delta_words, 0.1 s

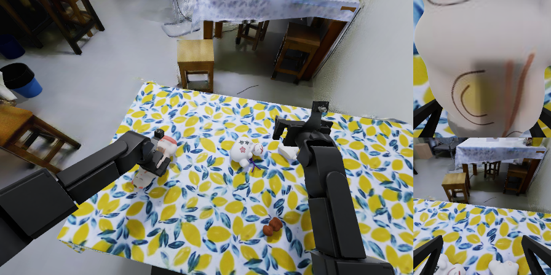R 262 446 331, 3 37 93, 100 3 -4, 99. L -198 617 251, 0 100 0, 92 0 -40, 99. Base. Camera 646, 0 86 52, 100 0 0

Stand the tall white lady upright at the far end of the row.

R right 0 close 21 L right 1 tipaway 0 close 40 B500500500
